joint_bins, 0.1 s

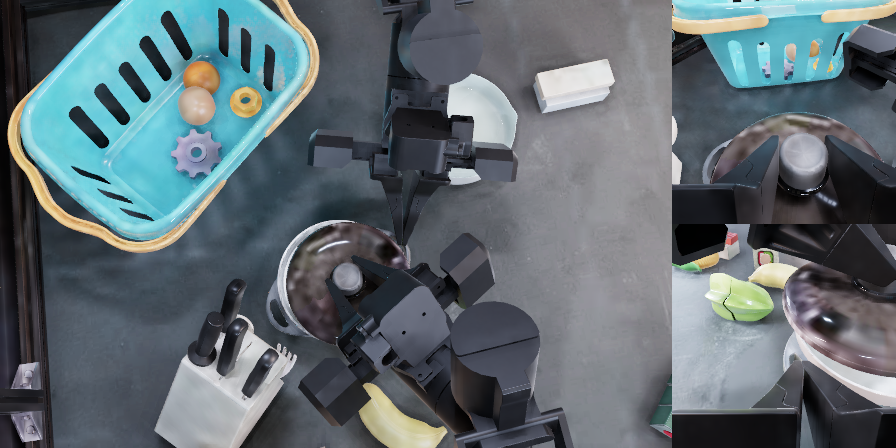R joints 19 85 14 43 12 5, 46 -116 60, 23 86 -45, 97 -25 1, 0. L joints -7 116 68 18 -25 -13, 107 -75 102, 47 -75 -46, -85 -53 -1, 24. Camera 142 27 764, -5 -22 -97, -98 18 1

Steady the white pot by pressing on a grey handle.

128 128 128 128 128 128 0 128 129 129 128 128 128 57
